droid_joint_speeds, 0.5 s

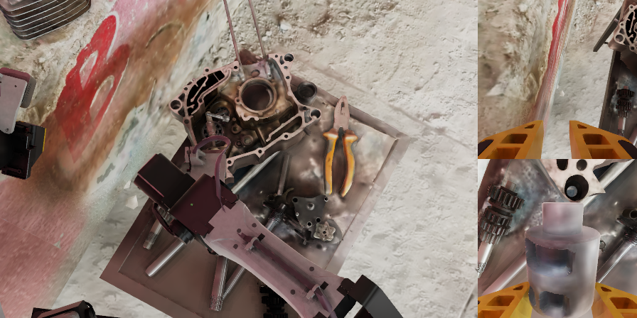R joints 55 101 81 -64 12 47, 224 38 127, 22 -2 -98, 13 -99 5, 39. L joints 24 74 88 -76 18 29, 276 301 303, 55 -8 -83, -15 -99 0, 17. Camera 43 -28 1083, 28 3 -96, 11 -99 0

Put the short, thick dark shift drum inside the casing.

[-0.34, 0.24, 0.35, -0.04, -0.17, -0.50, 1.00, 0.00, 0.00, 0.00, 0.00, 0.00, 0.00, 0.81]
